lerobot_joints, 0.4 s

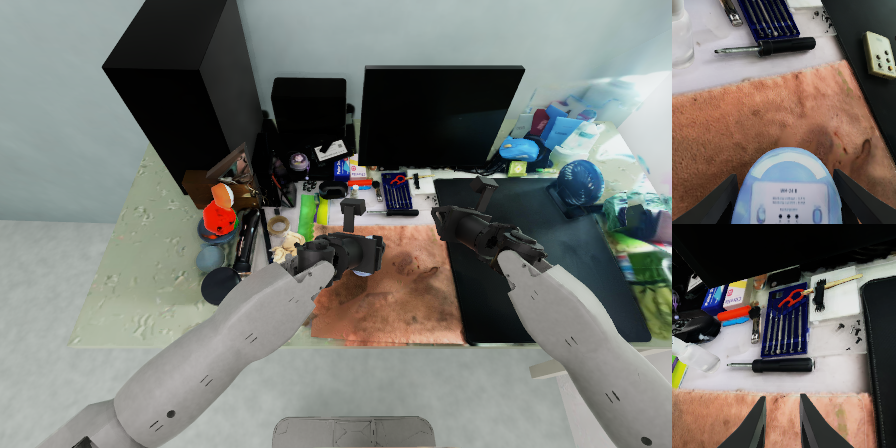R joints 4 -34 19 112 -67 -29 -23, 563 -174 112, 78 34 -52, 12 -90 -42, 20. L joints 10 31 -43 -113 75 39 -35, 489 -16 90, 52 -51 -68, -35 -86 38, 58. Torso joints -310. Base. Head 0 59. Camera 159 59 724, 52 -1 -85, 0 -100 0
{"right_j1.pos": 3.7, "right_j2.pos": -34.2, "right_j3.pos": 18.6, "right_j4.pos": 112.1, "right_j5.pos": -66.9, "right_j6.pos": -29.4, "right_j7.pos": -23.2, "right_grip.pos": 22, "left_j1.pos": 10.0, "left_j2.pos": 31.5, "left_j3.pos": -43.0, "left_j4.pos": -113.3, "left_j5.pos": 74.7, "left_j6.pos": 38.9, "left_j7.pos": -35.3, "left_grip.pos": 64, "t1.pos": -310.0, "forward.pos": 0.0, "left.pos": 0.0, "turn_left.pos": 0.0, "pan.pos": 0.0, "tilt.pos": 58.5}

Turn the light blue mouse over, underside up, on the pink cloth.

{"right_j1.pos": -1.0, "right_j2.pos": -36.6, "right_j3.pos": 24.2, "right_j4.pos": 108.6, "right_j5.pos": -56.4, "right_j6.pos": -28.0, "right_j7.pos": -22.9, "right_grip.pos": 7, "left_j1.pos": 16.4, "left_j2.pos": 35.5, "left_j3.pos": -51.9, "left_j4.pos": -113.7, "left_j5.pos": 67.6, "left_j6.pos": 40.3, "left_j7.pos": -37.5, "left_grip.pos": 58, "t1.pos": -310.0, "forward.pos": -0.1, "left.pos": 0.0, "turn_left.pos": 0.0, "pan.pos": 0.0, "tilt.pos": 58.5}
